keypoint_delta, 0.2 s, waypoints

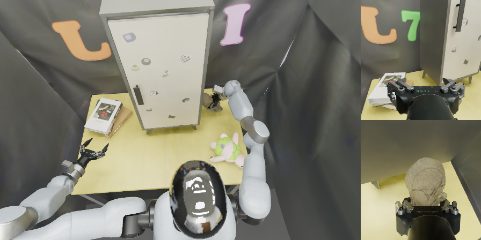R 190 1181 874, -35 89 30, 26 -21 94, 74. L -454 982 482, 31 27 91, 95 0 -32, 101. Camera 1315, -1 85 53, 100 2 0

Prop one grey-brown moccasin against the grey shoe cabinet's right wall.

R498497501511491541490508464 L500500501504500498496499501
